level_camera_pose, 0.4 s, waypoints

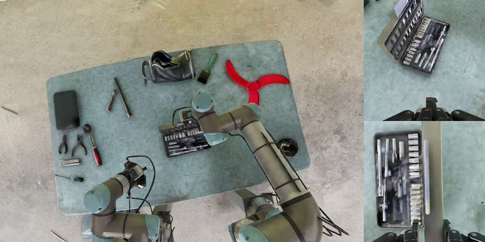R 78 1084 145, 2 100 -9, -19 10 98, 34. L -169 982 -84, 31 93 21, 57 0 -82, 0. Camera 1233, 0 99 13, 100 0 0
R520771286502600491481510598034 L458746229531593521557500418000

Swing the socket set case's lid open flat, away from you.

R519773291505597474482526595034
